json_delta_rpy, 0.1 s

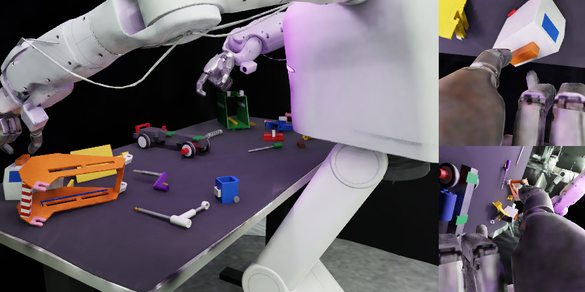R 483 -111 183, -48 69 -54, -82 -14 56, 64, tips -47 -58 203, -44 -132 202, -18 -75 99, 1 -78 91, 19 -87 80. L 596 465 102, 15 -21 -97, 80 60 0, 32, tips -44 76 197, -42 115 198, -17 75 101, 3 76 93, 21 82 84. Camera -227 922 338, 54 -80 -26, -83 -56 0

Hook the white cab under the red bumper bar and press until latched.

{"right": {"grip": 0.71}, "left": {"position": {"x": -0.1, "y": -0.8, "z": -1.5}, "grip": 0.36}}
